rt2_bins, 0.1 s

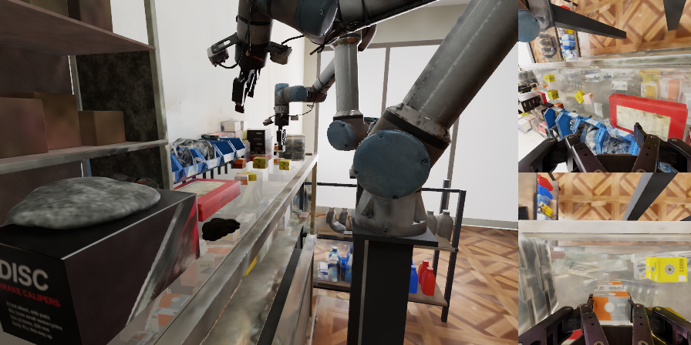R 425 -524 91, 1 0 -100, 0 100 0, 46. L 363 252 293, 31 -53 -79, 9 84 -54, 74. Camera 105 1018 264, 27 -94 -19, -96 -27 0

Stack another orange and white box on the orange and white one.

0 128 128 125 128 128 128 237 128 128 128 128 128 128 42
